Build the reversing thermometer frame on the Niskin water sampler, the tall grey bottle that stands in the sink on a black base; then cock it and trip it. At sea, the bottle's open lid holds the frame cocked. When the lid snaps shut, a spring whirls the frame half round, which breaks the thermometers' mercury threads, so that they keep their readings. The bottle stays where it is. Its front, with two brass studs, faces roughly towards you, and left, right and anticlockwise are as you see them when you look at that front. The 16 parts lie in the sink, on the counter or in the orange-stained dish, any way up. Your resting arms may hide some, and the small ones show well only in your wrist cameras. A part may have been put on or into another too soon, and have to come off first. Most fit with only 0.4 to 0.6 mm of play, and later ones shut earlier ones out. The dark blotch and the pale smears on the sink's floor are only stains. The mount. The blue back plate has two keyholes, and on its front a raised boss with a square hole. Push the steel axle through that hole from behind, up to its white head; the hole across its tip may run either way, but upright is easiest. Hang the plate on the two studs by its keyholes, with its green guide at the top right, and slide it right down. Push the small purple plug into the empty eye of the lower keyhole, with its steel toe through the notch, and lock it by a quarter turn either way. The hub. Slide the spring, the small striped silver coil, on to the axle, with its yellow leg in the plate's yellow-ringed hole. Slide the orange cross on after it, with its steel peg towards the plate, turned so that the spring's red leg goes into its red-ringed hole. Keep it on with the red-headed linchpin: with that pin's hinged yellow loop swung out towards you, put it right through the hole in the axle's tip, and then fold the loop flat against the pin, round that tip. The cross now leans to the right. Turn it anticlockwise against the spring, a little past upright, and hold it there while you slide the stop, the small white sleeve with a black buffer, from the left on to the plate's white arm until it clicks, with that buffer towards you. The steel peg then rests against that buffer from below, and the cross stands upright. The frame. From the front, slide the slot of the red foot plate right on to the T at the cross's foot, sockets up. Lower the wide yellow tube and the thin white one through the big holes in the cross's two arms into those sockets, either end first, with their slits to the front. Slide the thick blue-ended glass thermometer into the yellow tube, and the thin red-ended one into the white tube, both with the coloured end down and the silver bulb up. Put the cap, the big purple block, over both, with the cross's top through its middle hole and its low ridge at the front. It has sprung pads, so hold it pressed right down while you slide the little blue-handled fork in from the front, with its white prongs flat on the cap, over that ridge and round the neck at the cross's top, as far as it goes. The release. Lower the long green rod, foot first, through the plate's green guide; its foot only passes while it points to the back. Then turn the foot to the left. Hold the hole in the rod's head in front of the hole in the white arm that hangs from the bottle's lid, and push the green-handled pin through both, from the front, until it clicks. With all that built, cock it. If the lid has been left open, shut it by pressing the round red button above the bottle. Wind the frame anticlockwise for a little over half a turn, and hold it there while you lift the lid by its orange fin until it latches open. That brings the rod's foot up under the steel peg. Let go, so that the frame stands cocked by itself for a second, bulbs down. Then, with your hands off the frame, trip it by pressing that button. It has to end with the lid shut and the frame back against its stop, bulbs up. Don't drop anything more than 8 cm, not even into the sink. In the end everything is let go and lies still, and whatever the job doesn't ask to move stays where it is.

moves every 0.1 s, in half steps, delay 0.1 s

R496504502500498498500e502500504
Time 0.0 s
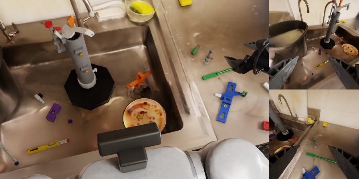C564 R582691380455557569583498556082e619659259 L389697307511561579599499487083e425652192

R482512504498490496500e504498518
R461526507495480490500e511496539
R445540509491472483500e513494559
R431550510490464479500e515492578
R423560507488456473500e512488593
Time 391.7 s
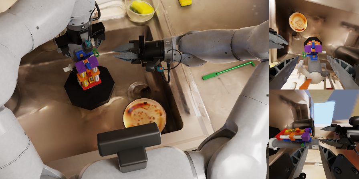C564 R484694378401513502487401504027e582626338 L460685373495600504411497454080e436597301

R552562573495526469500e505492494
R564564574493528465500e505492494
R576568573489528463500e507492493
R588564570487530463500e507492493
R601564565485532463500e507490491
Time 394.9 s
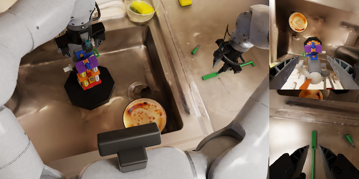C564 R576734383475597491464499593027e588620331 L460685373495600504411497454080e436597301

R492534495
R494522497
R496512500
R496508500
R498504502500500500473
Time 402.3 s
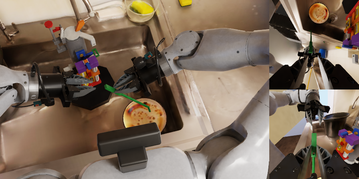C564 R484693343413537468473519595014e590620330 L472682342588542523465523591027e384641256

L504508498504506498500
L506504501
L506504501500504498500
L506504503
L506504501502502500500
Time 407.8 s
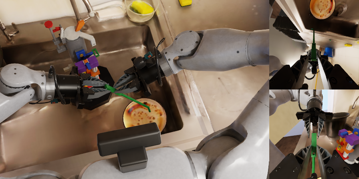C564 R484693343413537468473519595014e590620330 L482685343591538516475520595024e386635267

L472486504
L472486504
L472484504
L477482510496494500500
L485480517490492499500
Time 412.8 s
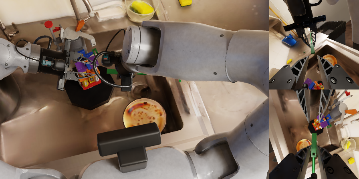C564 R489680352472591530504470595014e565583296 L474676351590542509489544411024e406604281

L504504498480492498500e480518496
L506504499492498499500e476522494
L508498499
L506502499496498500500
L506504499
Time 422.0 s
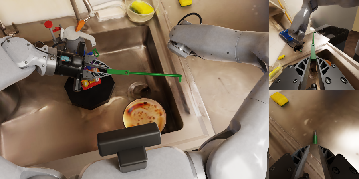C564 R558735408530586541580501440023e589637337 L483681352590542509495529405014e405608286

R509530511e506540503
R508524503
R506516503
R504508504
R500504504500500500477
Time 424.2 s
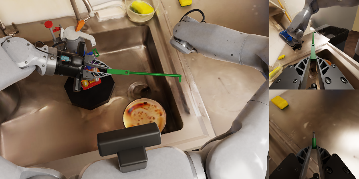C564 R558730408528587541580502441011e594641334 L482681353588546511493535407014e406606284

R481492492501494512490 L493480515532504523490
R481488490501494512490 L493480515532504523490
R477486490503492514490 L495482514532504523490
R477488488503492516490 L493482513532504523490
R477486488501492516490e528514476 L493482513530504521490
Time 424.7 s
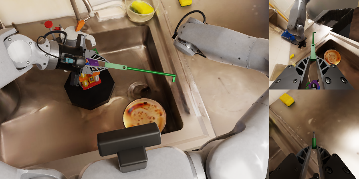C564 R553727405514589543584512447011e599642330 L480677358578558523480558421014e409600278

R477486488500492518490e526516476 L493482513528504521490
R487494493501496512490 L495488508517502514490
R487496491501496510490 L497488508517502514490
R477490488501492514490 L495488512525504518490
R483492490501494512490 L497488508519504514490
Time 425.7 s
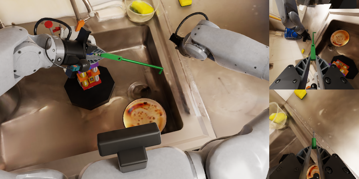C564 R543723400489589545584532457011e607645322 L477671363562564544458575449014e413594269

R481490490501494514490e516516481 L499488506519504514490
R483490490501494512490 L499488508517508512490
R479492486501492514490 L497486512521516514490
R481494488501494514490 L495488510515514511490
R481490490501494514490 L497486512515512509490
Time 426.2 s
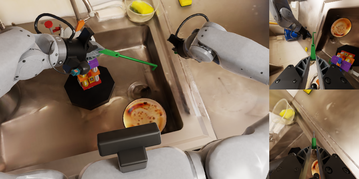C564 R538721398477586544582542462011e610647318 L477668365559564548446576465014e413593267

R477490488501492516490 L497486514519516512490
R481490488501494514490 L497488512515514509490
R481492488501494514490 L495486512515514509490
R477490488501492516490 L495486512517516512490
R481490488501494514490 L497486512515514509490
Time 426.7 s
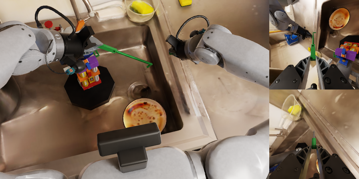C564 R532718395462582543579553468011e612648314 L475665368559563550434574486014e412594267

R479490488501494514490 L497488510515514509490
R475490486501492516490 L495488512517516512490
R479490488501492514490 L495488512517516512490
R479490488501494514490 L497486512517516510490
R477490488501492516490 L497486510517516510490
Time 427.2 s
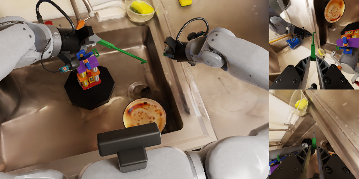C564 R525715391447575540572564475011e614649311 L474662371560562551425566509014e410596268

R477492486501492516490 L495488510515514509490
R481492488501494514490 L495488512515514509490
R479492488501492514490 L497486512517516512490
R477492488501492516490 L497486512515514511490
R479492488499494516490 L497488510515514509490
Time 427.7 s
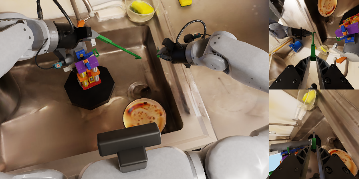C564 R520713388435567537565574480011e614650310 L474660373561561551421556527014e409597269

R479494486499492514490 L495488510517516510490e488512503
R479492488501492514490 L495488512517514510490
R479494488501492516490 L495486514511514511490
R477494488501492516490 L495486512507518515490
R479496488501492514490 L495488514505518516490
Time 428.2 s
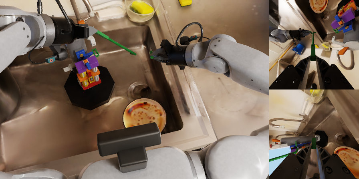C564 R514710385424556532555582485011e615650310 L472657375561562549421543545014e408598271

R487498491499496508490 L499492510503510510490
R487498493499496508490 L499492510501510510490
R479492490501492514490 L497492508501516514490
R475494486501492516490 L495490514501516516490
R487500491499496508490 L497494510501510510490
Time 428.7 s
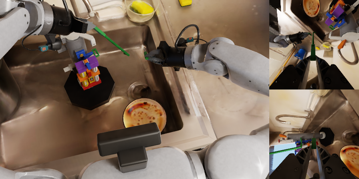C564 R509707382416547528545588489011e614651311 L472655377559569542424532556014e411597275

R485498491499494508490 L499492510501510510490
R479492490501492514490 L497492510501516516490
R475494486501492516490 L497488514502518518490
R485500491499494508490 L499492510501510510490
R485500491499494508490 L499494508501510510490
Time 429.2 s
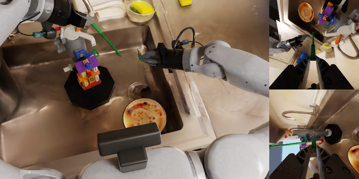C564 R504706380410538523537592491011e613652313 L471653379556575536427523565014e416595280

R479492490501492514490 L497494508501516514490
R473494486501492516490 L499490512501516516490e540484524
R483500490501494508490e495514508 L499492510501510512490e537484515
R483500490499494508490 L495494512501510512490
R481494490499494514490 L493492509501514514490
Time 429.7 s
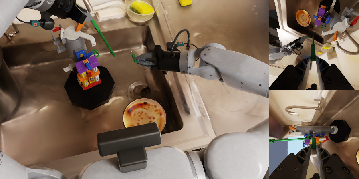C564 R499703377406528518527596494011e611654316 L470651381551581529434515574014e422593284

R479496488501492514490 L497492512501514514490
R481496490501494510490 L499492510501512512490
R483496490499494508490 L499494510503510510490
R483494492501494510490 L499494508501510510490
R484496495501494510490 L499496508501510510490e527494514
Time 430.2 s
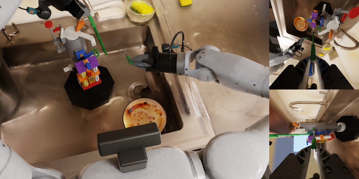C564 R495702375402517512517599496011e609656319 L470650382545586524442508581014e427593288

R485498493499496508490 L499496510501508508490
R487496493499496506490 L495498506501508508490
R488496495501496506490 L495496506501508508490
R490496497501498506490 L498498504499504506490
R490498497500498504490 L499502506500504504490
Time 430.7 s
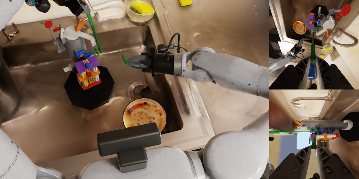C564 R492701373401511509511599497011e607657321 L469649383540589522447504585014e431592291

R490498497502496504490 L498506504
R492496497501496506490 L498508504502502504490
R492498495 L498506504502504504490
R492498495500498504490 L500506502
R492496497 L498506502500502504490
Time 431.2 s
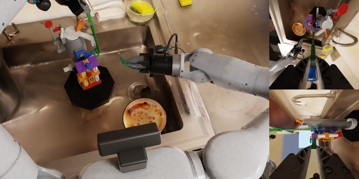C564 R490700372400507507507600497011e606658323 L469650384539590521449502586014e433592292

R492498497502498504490 L498506502
R492496497501498506490 L500506502500504504490
R492498497 L498506504
R492498497500498504490 L500506504500504502490
R492496497500496504490 L498506502500504504490
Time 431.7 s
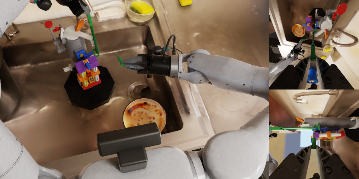C564 R488699371400503505503600498011e605659324 L469651384537591519452501588014e434593293

R492498497500496504490 L498506502
R492496499 L500504504502502502490
R496500498 L498502504
L498502502
hold
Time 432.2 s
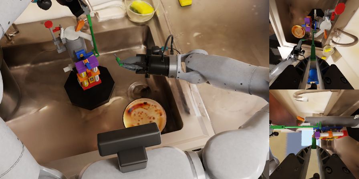C564 R487699371400502504502600497011e604659325 L469652385536591519453500588014e434593294

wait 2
L500504500
L500504500498500502490
L500504500
L498504502
L498504500
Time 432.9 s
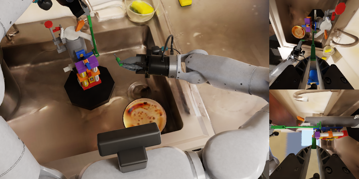C564 R487699371400502504502600498011e604659325 L469653385535592519453500589014e434593294

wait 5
L498500502
L498502502
L500504502
L500504500
L500506500
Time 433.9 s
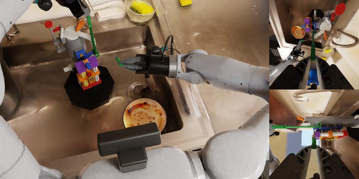C564 R487699371400502504502600498011e604659325 L469654385535592519453500588014e434593294

L500506500
L500506500
L500506500
L500506498
L500506498
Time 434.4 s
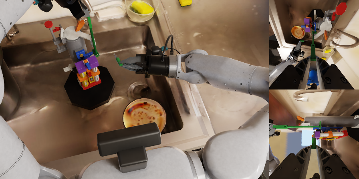C564 R487699371400502504502600498011e604659325 L468655385535592519453500588014e434593295

L500506500
L500504500
L500506500
L502506500
L502506500
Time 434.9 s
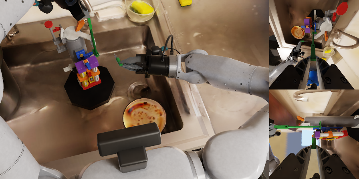C564 R487699371400502504502600498011e604659325 L468656385535592519453500588014e434593295

L500506500
L500508500
L500508500
L502508500
L502508500
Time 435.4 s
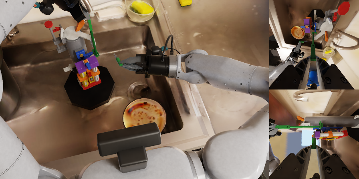C564 R487699371400502504502600498011e604659325 L468658385535592519453500588014e433594295

L500506500
L500506500
L500506500
L502504500
hold
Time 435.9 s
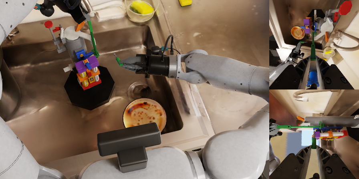C564 R487699371400502504502600498011e604659325 L468659385535592519453500588014e433594294

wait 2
L500506500500484502490
L500510500500468502490
L500506498500464500490
L498504498500464500490
L498506496502464500490
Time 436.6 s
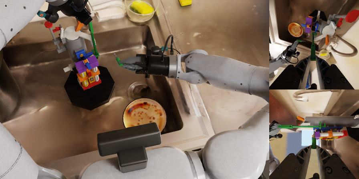C564 R487699371400502504502600498011e604659325 L468661386529592527432500573014e434591291

L500506496502462500490e536474475
L500506496500462502490e554472477
L496506498500464504490
R494496501 L496508496500464502490
R486494501 L496508496500462502490
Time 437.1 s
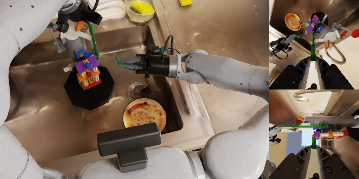C564 R487699371400502504502600498011e604659325 L468663386518591536410500544014e444587286

R482492500502500502490 L496510496500464504490e580484483
R484490499 L496510496500464504490e588488485
R484492499 L494510497502462504490
R484492501 L494508497502462502490
R484490501 L494508497502464502490
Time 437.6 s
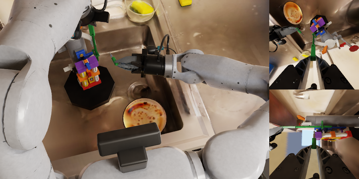C564 R483697371400501504501600498011e602659327 L467665385505591541401500510014e460584283

R484490501 L494508497500464504490
R482492500 L496510498500462504490e536508501
R482490500 L496508498502462502490e520506502
R484490501 L500508498502464500490
R484490501 L500508498502464500490
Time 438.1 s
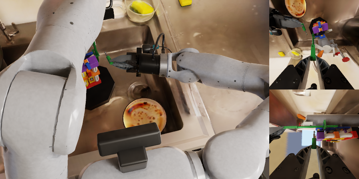C564 R479695371400501504501600498011e600659329 L466667385490591540403500474014e471586283

R484492501502498500490 L498506500502464502490e513508511
R484492499 L498506500502464502490e493504515
R488494501 L502516500500480498490
R492494501 L502522502
R494496501 L502522502e467498513
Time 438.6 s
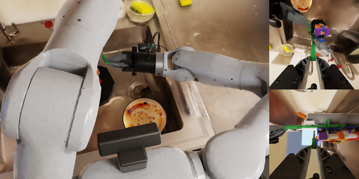C564 R476694370400501503501600499011e599659330 L466671384480590538412500453014e473587286

R496496502 L502520500e457496514
R496496502 L502518500
R496496502 L502518500
R496496502 L502516500
R498498502 L502514500e469500511
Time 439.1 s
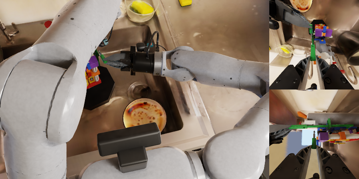C564 R475694370400501503501600499011e598659331 L466675385480591538412501453014e468587288

L502512500e463500513
R498498502 L502512500
R496498502 L502510500
R496496502 L502508500
R498496502 L502508502e479502508
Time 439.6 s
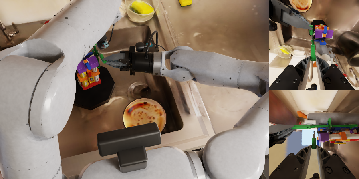C564 R474693370400501503501600499011e598659331 L466677385480591538412500453014e464588290

R498498502 L502510502e477502512
R498498500 L502510500
R498498500 L502508500
R498498502 L500506502
R496498502 L502508502
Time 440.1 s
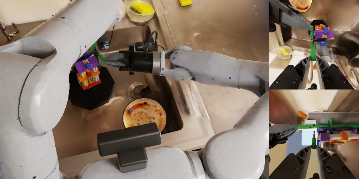C564 R474693370400501503501600499011e598659331 L466679385480591537412500453014e461588292

R496498502 L500508502e485504509
L500508502498500500490e483504511
R498498502 L502508500
L502506502
hold
